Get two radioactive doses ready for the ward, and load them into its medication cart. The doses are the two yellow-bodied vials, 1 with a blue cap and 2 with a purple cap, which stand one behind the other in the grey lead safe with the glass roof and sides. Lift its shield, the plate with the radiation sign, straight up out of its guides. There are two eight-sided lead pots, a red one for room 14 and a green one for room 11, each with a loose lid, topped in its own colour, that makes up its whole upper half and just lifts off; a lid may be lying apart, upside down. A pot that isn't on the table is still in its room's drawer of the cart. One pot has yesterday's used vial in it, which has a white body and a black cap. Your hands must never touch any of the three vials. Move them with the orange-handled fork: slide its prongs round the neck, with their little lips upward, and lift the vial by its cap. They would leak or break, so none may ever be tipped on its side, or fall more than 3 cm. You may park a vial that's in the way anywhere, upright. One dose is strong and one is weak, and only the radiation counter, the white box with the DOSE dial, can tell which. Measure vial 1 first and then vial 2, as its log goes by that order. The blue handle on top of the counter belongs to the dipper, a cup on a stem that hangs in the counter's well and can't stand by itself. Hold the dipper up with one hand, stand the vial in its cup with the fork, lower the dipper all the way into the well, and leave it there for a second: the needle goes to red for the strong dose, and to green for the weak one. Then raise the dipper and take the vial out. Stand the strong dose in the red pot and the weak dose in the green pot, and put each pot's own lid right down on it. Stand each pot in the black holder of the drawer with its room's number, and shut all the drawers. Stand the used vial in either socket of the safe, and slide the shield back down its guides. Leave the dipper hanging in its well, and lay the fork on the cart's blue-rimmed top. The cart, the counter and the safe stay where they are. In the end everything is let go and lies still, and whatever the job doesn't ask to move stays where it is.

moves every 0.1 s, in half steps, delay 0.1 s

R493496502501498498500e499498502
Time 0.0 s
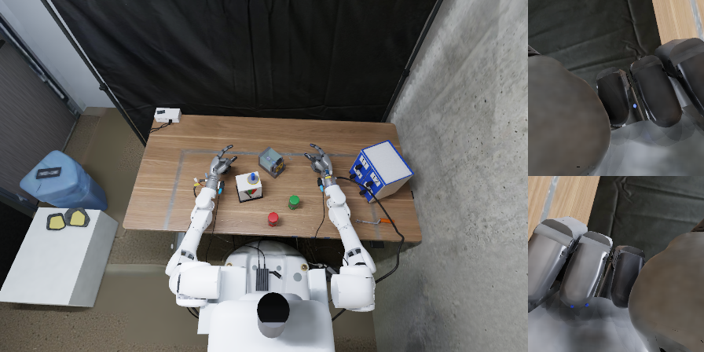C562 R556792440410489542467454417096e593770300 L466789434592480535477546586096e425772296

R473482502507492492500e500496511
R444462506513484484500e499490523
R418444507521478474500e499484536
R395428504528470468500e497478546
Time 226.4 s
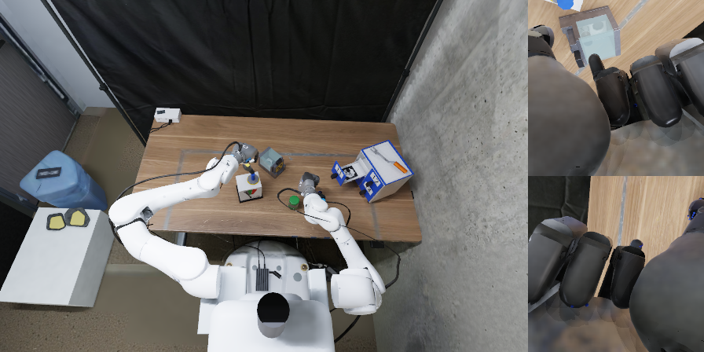C562 R566794396576552539545501411060e599772283 L489767405500600499511501599043e395707323

R446520462491490524500
R452518464492492520500
R453518467494490521500
R449520465493490523500
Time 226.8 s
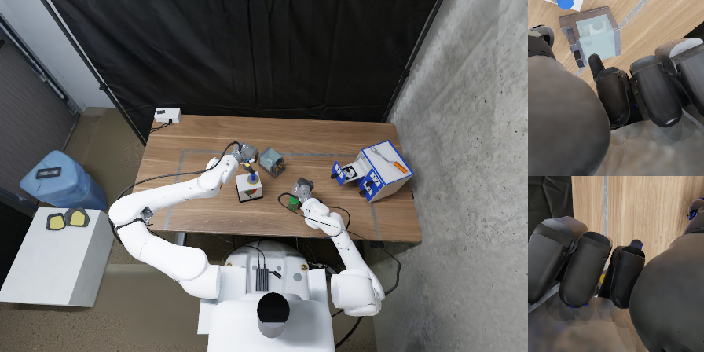C562 R554798388562566541552504415060e598774277 L489767405500600499511501599043e395707323

R457518466493492519500
R474510479496496511500
R479508483496496509500
R476508484496494511500
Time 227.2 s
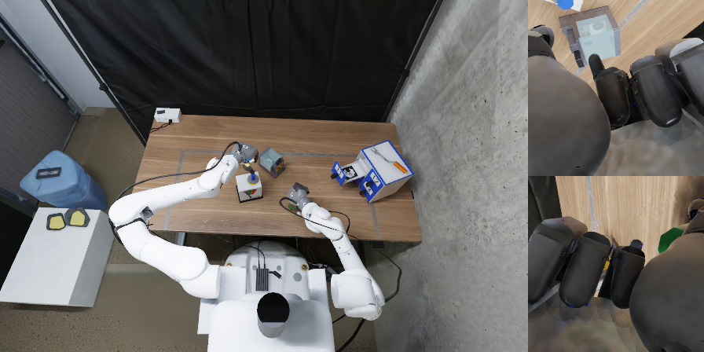C562 R547801383553574541555507417060e597774272 L489767405500600499511501599043e395707323

R476508484496494509500
R482506486497496507500
R483506489497496507500
R487504490500498506500
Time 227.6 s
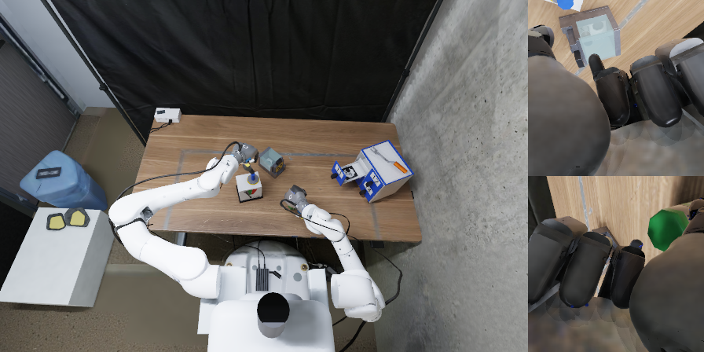C562 R544803381547578541557508418060e597774271 L489767405500600499511501599043e395707323

R488504491500498506500
R487504490498498506500
R487502490498498506500
R490502494
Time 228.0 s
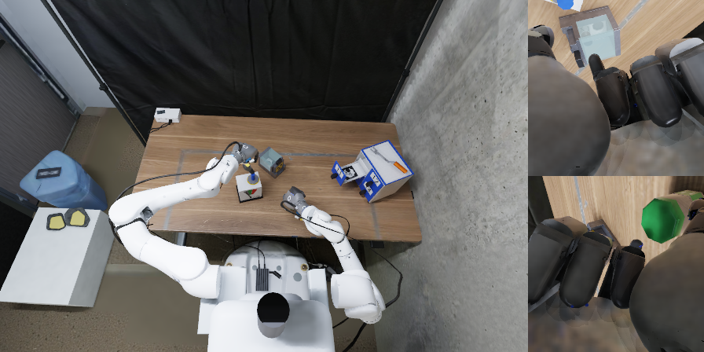C562 R541804379543581540558509419060e597774269 L489767405500600499511501599043e395707323

R494500498
hold
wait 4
R499498519
R503498537
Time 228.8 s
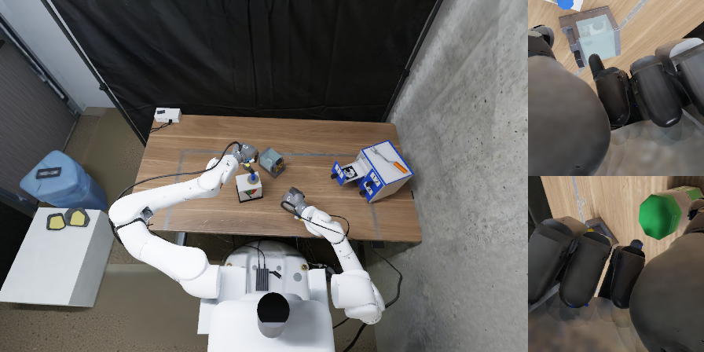C562 R540804378542581540558510419060e597774268 L489767405500600499511501599043e395707323

R506512534
R503522520
R500542504
R500548500
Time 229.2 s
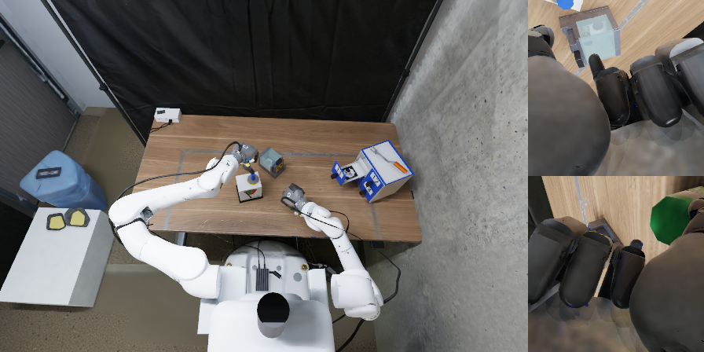C562 R540807384542581541558511420060e596775272 L489767405500600499511501599043e395707323

R502550494
R502536494
R502530494
R501526496
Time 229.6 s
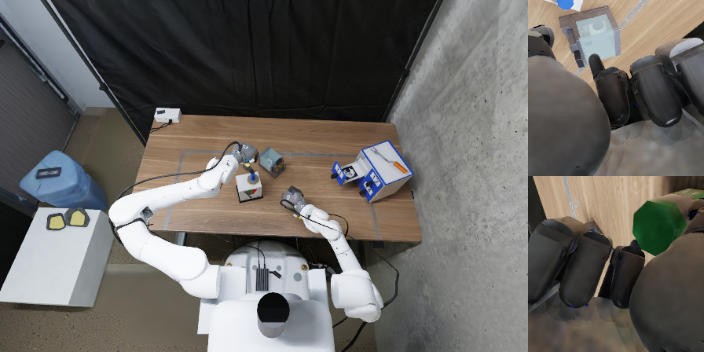C562 R540814384542581541558511419060e596775270 L489767405500600499511501599043e395707323

R503524497
R503522497
R503520497
R503520497
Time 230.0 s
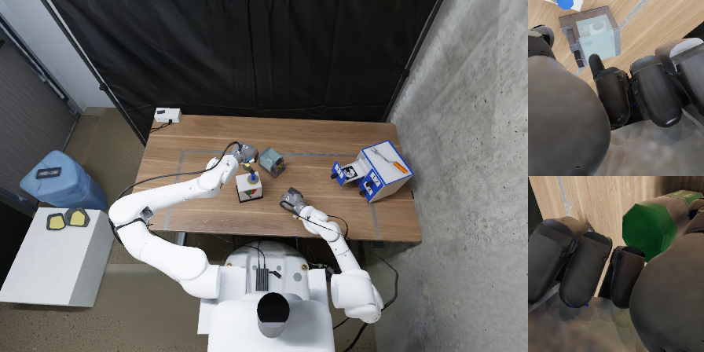C562 R540817384542581541558511419060e596775269 L489767405500600499511501599043e395707323

R503520497
R503516497
R503510497
R503504499
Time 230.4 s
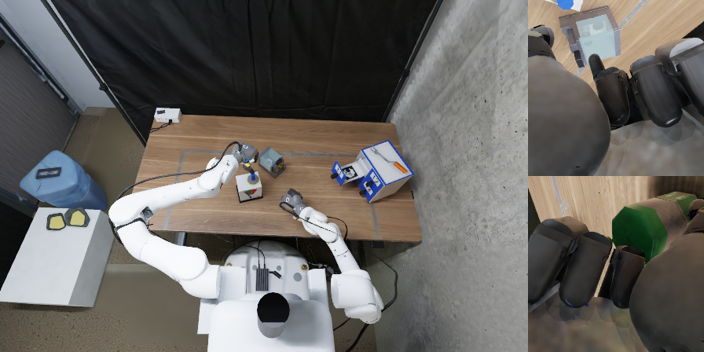C562 R540820384542581541558510419060e596775269 L489767405500600499511501599043e395707323

R503504499
R503504499
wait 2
R500500500500498500460
R500500500500498500460
R503502499500500500460
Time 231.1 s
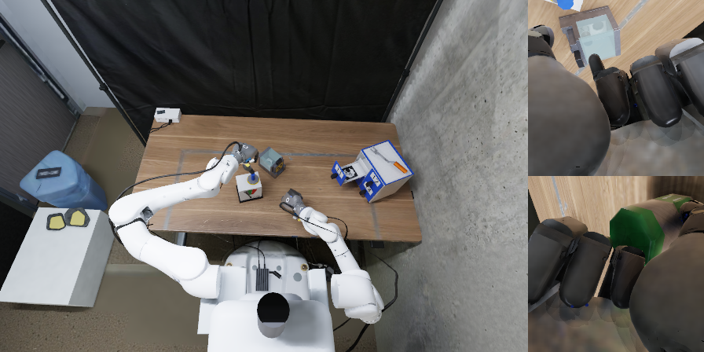C562 R540820384542581541559510420046e596775269 L489767405500600499511501599043e395707323

R503502499500500500460
R501502498500500500460
hold
hold
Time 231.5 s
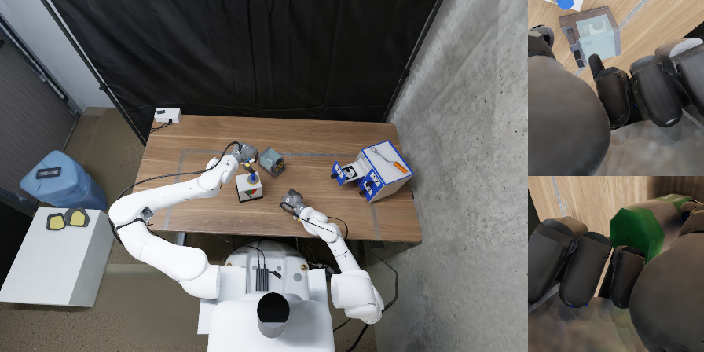C562 R540820384541581541559511420046e596775269 L489767405500600499511501599043e395707323

R500490500
R500478500
R499460502
R497444507
R498456510
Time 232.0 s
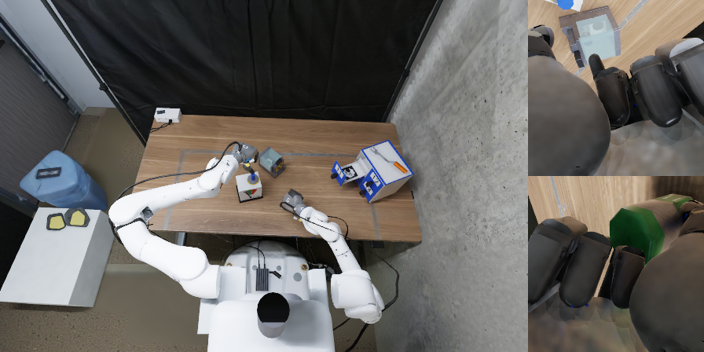C562 R541819382542582539559508419046e596775269 L489767405500600499511501599043e395707323

R498476510
R496488505
R496490505
R496490505
R496490505
R496490505
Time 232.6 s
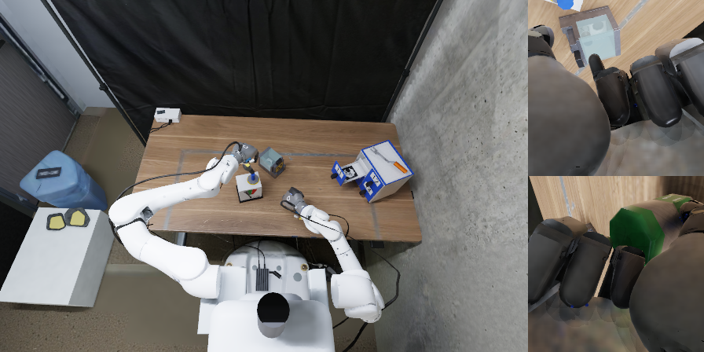C562 R541814383542581540559509420046e597775270 L489767405500600499511501599043e395707323

R497494503
R497496501
hold
hold
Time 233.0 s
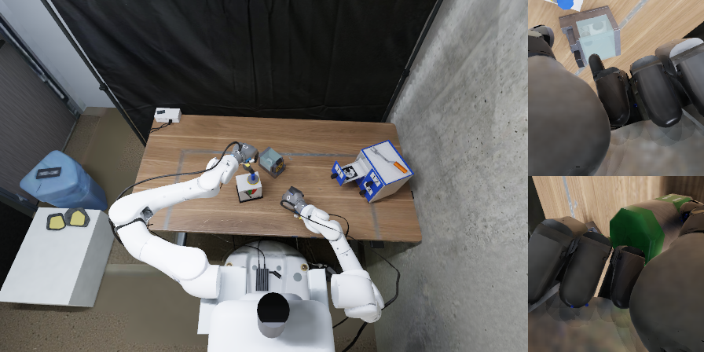C562 R540813383542581541559510420046e597774271 L489767405500600499511501599043e395707323

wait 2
R507454505
R512408507
R519376518504504500490
R521376519504504500490
R519376518504504500490
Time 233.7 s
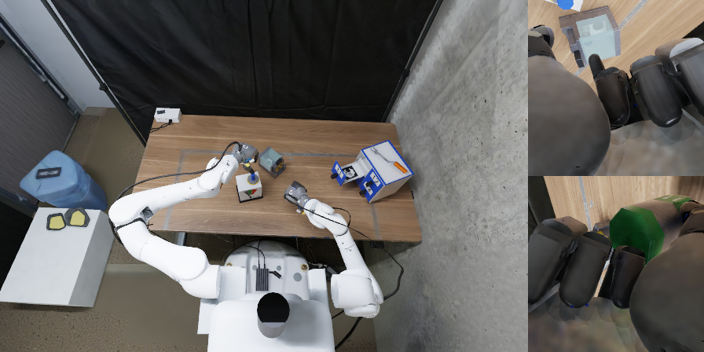C562 R542797383541582538558509419046e597774277 L489767405500600499511501599043e395707323

R520374521505504498490
R522374521505504498490e539460588
R521372523505502498490e559440592
R542380529506504496490
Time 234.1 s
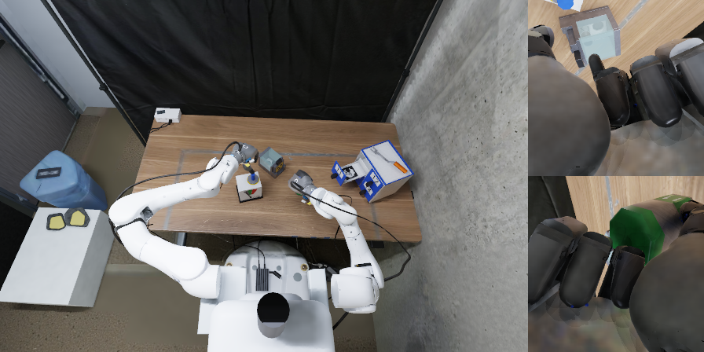C562 R545775385541583537556509418046e601769290 L489767405500600499511501599043e395707323

R553388534506506496490
R571420538504510495490e591400536
R578450541505510493490e574418509
R580470538502510494490
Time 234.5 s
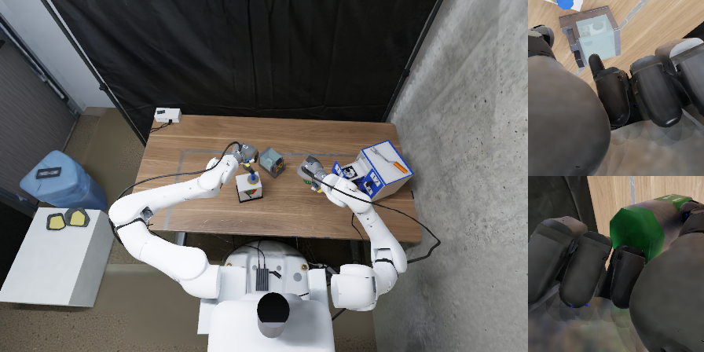C562 R554757390542582537554510416046e616753301 L489767405500600499511501599043e395707323

R553482523501506496490
R551492524501506498490e541452484
R560500528498506499490e548440476
R585504535498510495490
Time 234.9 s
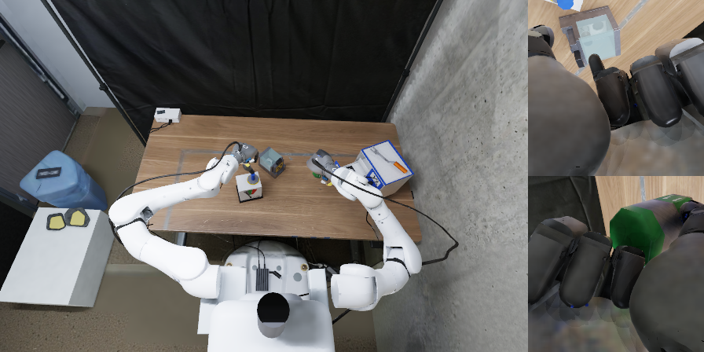C562 R563753395544582537551511415046e623744300 L489767405500600499511501599043e395707323

R558504523500508496490
R552502520501506498490e525462480
R561502526500506500490e528454479
R586504533497510497490
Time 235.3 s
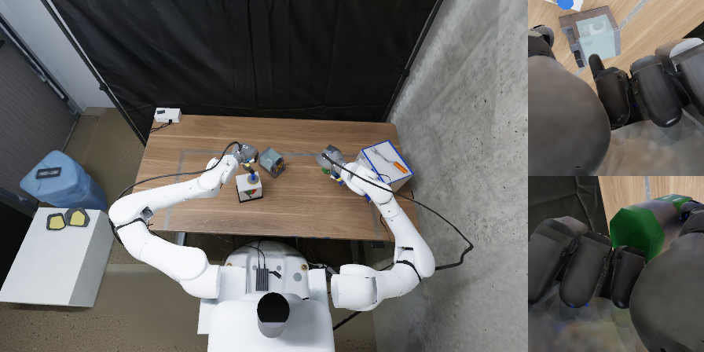C562 R572753399545582536549511413046e628738297 L489767405500600499511501599043e395707323

R557506520497506497490
R552506520499506497490
R561508526500506500490
R579512533500510500490
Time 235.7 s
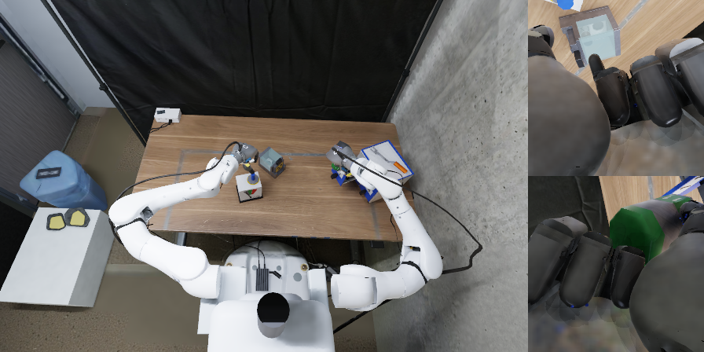C562 R583754404547582533546510411046e631733295 L489767405500600499511501599043e395707323

R554508521499506497490
R547524518499506497490
R550538521
R562552522498508499490
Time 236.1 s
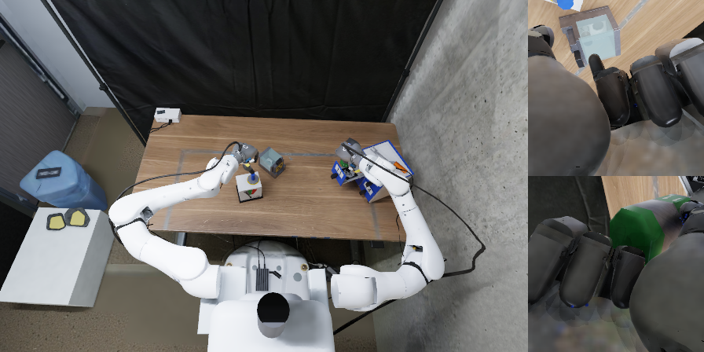C562 R595757410549581532542510410046e632732294 L489767405500600499511501599043e395707323

R541534512497506501490e494516498
R527544508
R526558510500504500490
R531570508
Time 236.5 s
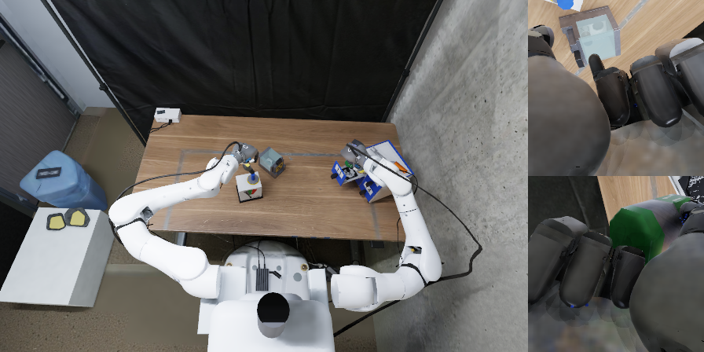C562 R602764413550581531539510409046e631735293 L489767405500600499511501599043e395707323

R518554503
R514546501
R514542503497502501490
R513542501
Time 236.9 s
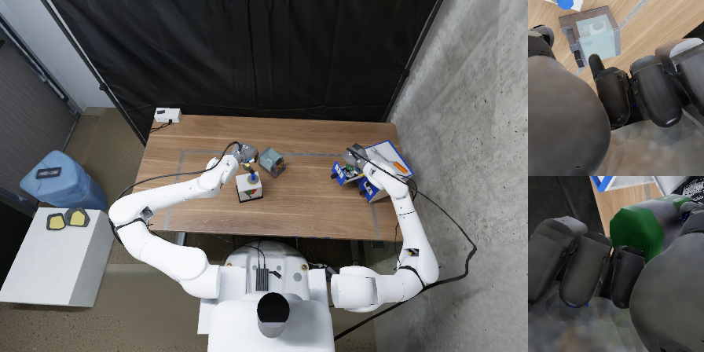C562 R605773415551581530538510408046e630738291 L489767405500600499511501599043e395707323

R511534500
R510528502
R508524501
R508520501498502499490
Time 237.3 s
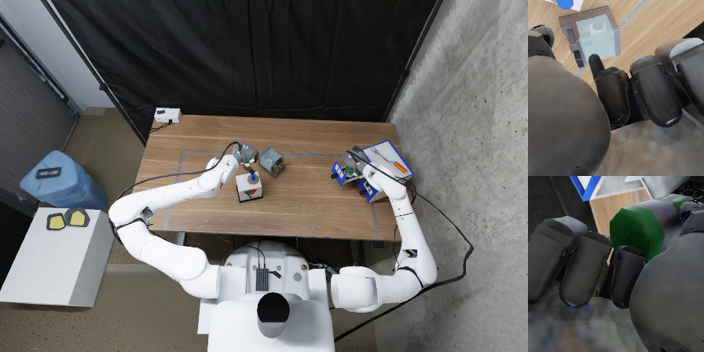C562 R607779415550581529537509408046e629740291 L489767405500600499511501599043e395707323

R508518501
R508518501
R508518501
R507514498
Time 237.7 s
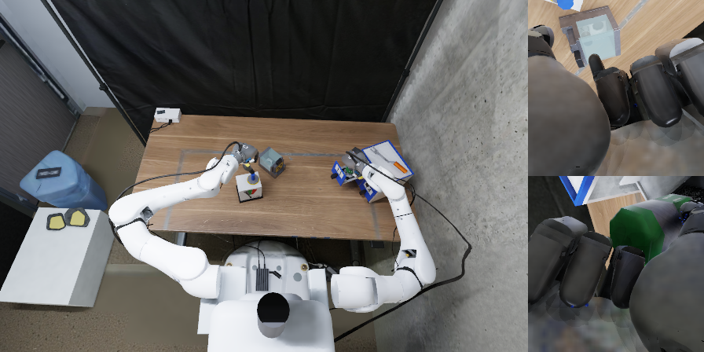C562 R608782415551581528537509408046e629740291 L489767405500600499511501599043e395707323

R505508498
R504504500
R504502500
R504502500
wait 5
R498506499
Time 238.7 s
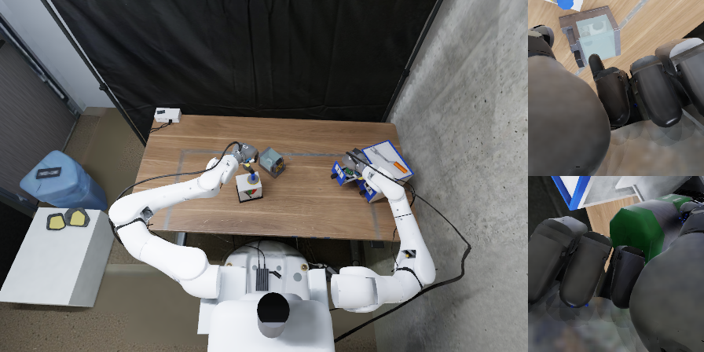C562 R608784415551582528537509407046e629741291 L489767405500600499511501599043e395707323

R496512499
R494516498501500498490
R493516497
R493516497
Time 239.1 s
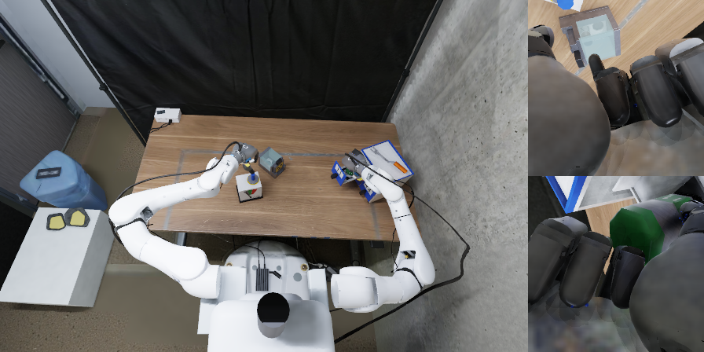C562 R609785415552581528536509407046e628742290 L489767405500600499511501599043e395707323

R494516498
R496516499
R498516499
R498510499
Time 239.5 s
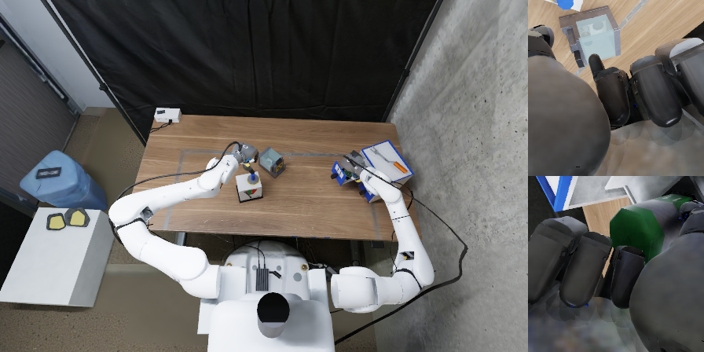C562 R608788415552581528537509407046e628742289 L489767405500600499511501599043e395707323

R498504499
hold
hold
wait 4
R498502499500500500519
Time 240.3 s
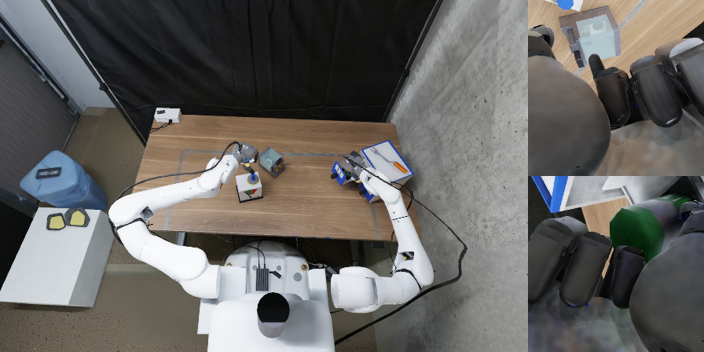C562 R608789415552581528536509407046e628743289 L489767405500600499511501599043e395707323

R498502499500500500519
R498502499500500500517
hold
hold
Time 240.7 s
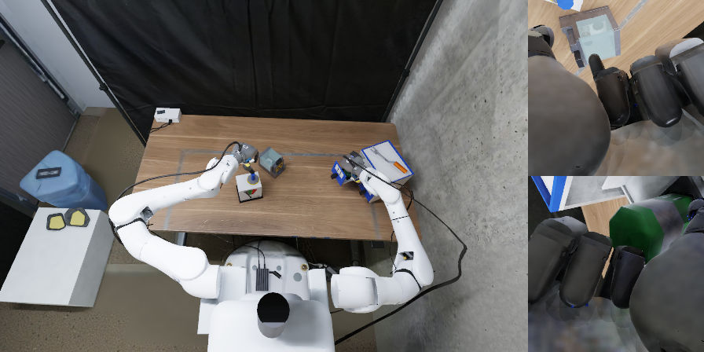C562 R608789415552581528536509407059e628743289 L489767405500600499511501599043e395707323

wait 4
R500470500
R500440500
R501414503
R500406504
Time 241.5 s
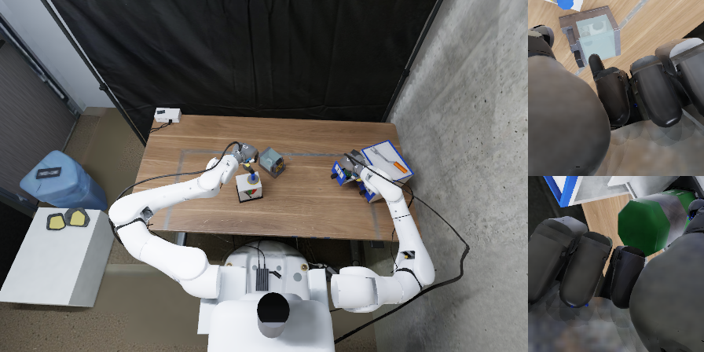C562 R607783414551582527536508407059e629741290 L489767405500600499511501599043e395707323

R476406495501500496500
R455404489500500494500
R437432484500498494500
R432460482501498492500
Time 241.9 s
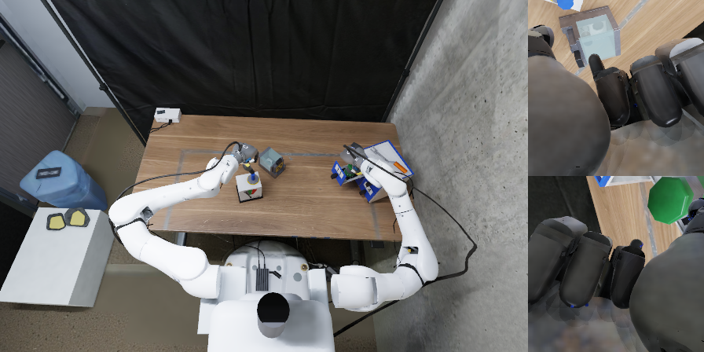C562 R602767412553581526536506407059e630737294 L489767405500600499511501599043e395707323

R438484482498498495500
R444512484499496497500
R451536487500498496500
R452554481
